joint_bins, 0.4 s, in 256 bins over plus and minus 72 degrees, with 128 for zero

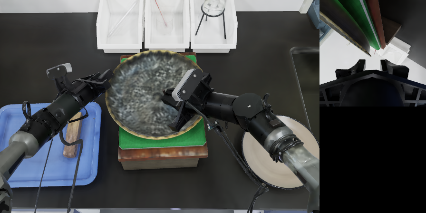R joints 24 97 -67 72 31 -89, 383 -12 218, 47 73 -50, -85 52 -4, 5. L joints -5 99 -53 51 -30 -79, 465 167 192, 82 -47 -32, 21 77 -60, 31. Camera -1 -1 869, 48 2 -88, 0 -100 -2

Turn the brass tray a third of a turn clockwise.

128 128 128 128 128 128 0 114 119 140 60 134 182 97
